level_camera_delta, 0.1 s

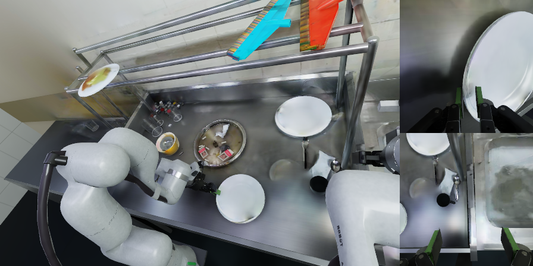R 256 557 278, 15 88 46, 95 0 -30, 88. L -303 945 468, 51 85 -10, 79 -51 -33, 22. Camera 959, -29 69 66, 92 39 0

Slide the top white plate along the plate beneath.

L500500500500500500478
